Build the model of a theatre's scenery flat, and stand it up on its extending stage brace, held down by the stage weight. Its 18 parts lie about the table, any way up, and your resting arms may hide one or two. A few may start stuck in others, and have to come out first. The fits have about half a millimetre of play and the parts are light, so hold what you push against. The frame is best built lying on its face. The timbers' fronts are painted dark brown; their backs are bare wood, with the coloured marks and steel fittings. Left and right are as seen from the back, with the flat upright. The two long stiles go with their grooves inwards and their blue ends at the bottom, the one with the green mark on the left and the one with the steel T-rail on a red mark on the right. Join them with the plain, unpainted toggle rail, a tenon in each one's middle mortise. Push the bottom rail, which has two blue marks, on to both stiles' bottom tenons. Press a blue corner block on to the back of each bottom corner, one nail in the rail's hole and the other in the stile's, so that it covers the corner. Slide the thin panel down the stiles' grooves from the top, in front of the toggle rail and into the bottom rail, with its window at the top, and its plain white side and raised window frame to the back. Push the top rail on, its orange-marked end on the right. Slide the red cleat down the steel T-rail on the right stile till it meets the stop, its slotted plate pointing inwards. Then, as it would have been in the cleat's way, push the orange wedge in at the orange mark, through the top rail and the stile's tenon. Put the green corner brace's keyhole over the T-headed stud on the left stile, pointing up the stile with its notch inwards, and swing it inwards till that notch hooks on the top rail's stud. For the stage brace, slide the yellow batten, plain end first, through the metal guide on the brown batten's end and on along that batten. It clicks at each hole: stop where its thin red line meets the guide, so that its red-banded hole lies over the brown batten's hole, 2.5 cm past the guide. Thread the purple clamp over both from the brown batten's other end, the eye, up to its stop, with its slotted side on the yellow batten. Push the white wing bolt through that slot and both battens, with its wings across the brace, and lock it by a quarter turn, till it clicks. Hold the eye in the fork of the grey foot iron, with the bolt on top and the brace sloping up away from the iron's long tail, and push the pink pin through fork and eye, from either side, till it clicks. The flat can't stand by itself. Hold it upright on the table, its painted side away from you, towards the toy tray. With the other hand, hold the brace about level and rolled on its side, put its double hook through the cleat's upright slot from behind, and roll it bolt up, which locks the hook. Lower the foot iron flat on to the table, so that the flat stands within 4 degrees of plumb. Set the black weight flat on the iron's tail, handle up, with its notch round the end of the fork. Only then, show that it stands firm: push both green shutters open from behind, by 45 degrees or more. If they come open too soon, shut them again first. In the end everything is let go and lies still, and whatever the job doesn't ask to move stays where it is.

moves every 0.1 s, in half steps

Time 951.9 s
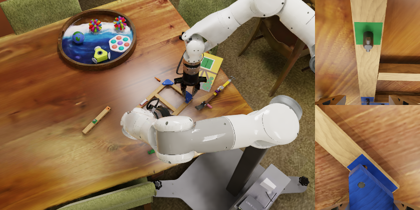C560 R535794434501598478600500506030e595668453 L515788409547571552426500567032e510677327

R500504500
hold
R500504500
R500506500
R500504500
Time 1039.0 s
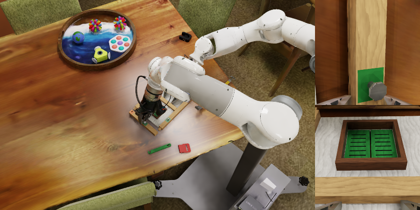C560 R510799432442553439427499568043e620717471 L480799403472591470437459434023e517673372

L502500504
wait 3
L500502502
L500504502
L500506502
L500506500
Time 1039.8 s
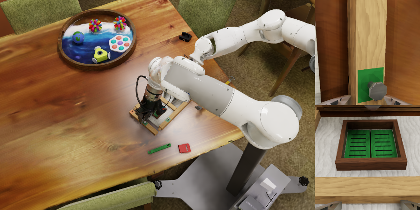C560 R510799432442553439427499568043e620717471 L480800403472591470437459434023e517673373

hold
hold
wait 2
L500500500500500500514
L500500500500500500511
L500500500500500500508
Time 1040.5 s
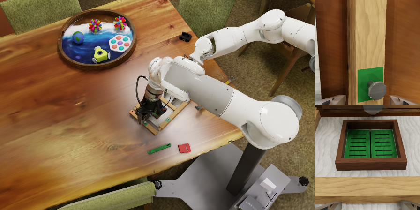C560 R510799432442553439427499568043e620717471 L480800403472591470437459434032e517673372

hold
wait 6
L500500500511500489500
L502500500525500479500
L500498496527498475500
L502498498527498473500
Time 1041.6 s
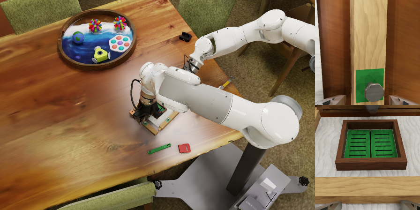C560 R510799432442553439427499568043e620717471 L481801404486598486432480430032e513672361

L500498500527498473500
L498500500527498475500
L496498500516500486500
hold
hold
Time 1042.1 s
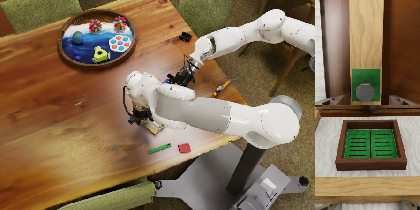C560 R510799432442553439427499568043e620717471 L480801403500600500431500428032e510673350

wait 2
L502500500
L504500498
L502500498500500500468
L502500500500498500468
L500500500500498502481
